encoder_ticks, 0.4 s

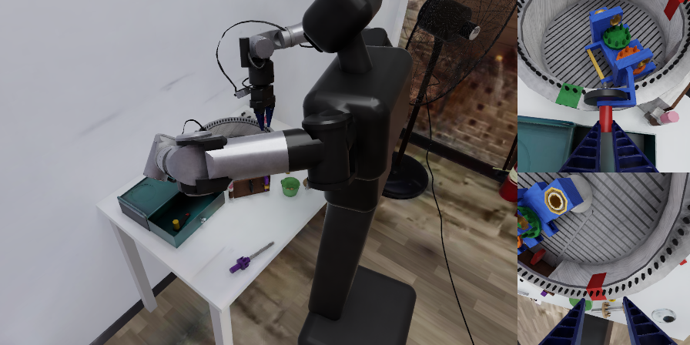R joints -69 -67 63 -96 -103 78 -44, 333 -187 167, -14 27 -95, -10 -96 -25, 42. L joints -81 56 -97 -71 -28 -44 4, 429 74 128, -2 -70 -71, -100 4 -1, 14. Camera -151 858 1044, 31 -65 -70, -90 -44 1
1265,1289,2761,955,879,2938,1552,42,1127,2680,944,1236,1734,1548,2093,14

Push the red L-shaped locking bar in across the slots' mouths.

1318,1196,2777,803,985,2868,1442,37,1127,2680,944,1236,1734,1548,2093,0
